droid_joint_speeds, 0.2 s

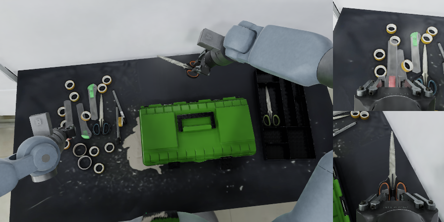R joints -122 -60 57 86 88 -15 -23, 573 -160 116, 23 31 -92, 91 -40 9, 19. L joints 130 20 -68 -126 -126 5 -50, 417 293 77, 47 5 -88, 10 -99 0, 28. Camera 145 -18 1014, 30 -3 -95, -11 -99 0

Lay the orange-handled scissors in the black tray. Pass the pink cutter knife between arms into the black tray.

[0.47, 0.32, -0.72, 0.37, 0.97, -0.12, 0.60, 1.00, 0.00, 0.00, 0.00, 0.00, 0.00, 0.00, 0.00, 1.00]
